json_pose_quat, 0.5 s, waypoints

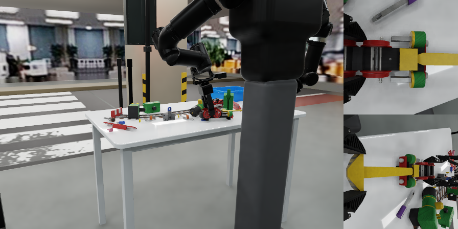R 258 -225 54, 27 82 -51, 95 -31 0, 60. L 335 20 40, -9 -25 -96, -95 30 1, 54. Camera -729 828 344, 86 -46 -23, -47 -88 0
{"right": {"position": [0.258, -0.225, 0.054], "rotation": [0.292, -0.702, -0.510, -0.403], "gripper": 0.060}, "left": {"position": [0.335, 0.020, 0.040], "rotation": [0.109, 0.585, -0.800, 0.076], "gripper": 0.054}}

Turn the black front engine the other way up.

{"right": {"position": [0.260, -0.216, 0.053], "rotation": [0.292, -0.702, -0.510, -0.402], "gripper": 0.018}, "left": {"position": [0.335, 0.020, 0.041], "rotation": [0.109, 0.586, -0.799, 0.076], "gripper": 0.012}}
